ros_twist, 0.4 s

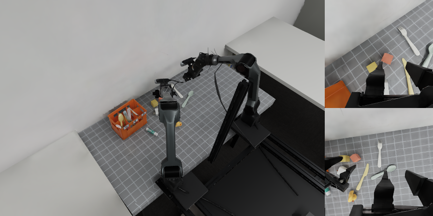R 412 -208 160, 33 0 -95, -13 -99 -4, 48. L 456 -30 84, 40 -30 -86, -62 -79 -1, 61. Camera -286 585 1197, 47 -39 -79, -63 -78 0

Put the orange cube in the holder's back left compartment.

right_twist: {linear: {x: 0.000, y: 0.000, z: 0.000}, angular: {x: 0.00, y: 0.00, z: 0.00}}
right_gripper: {position: 0.049}
left_twist: {linear: {x: 0.021, y: -0.002, z: -0.036}, angular: {x: 0.06, y: 0.02, z: -0.71}}
left_gripper: {position: 0.061}
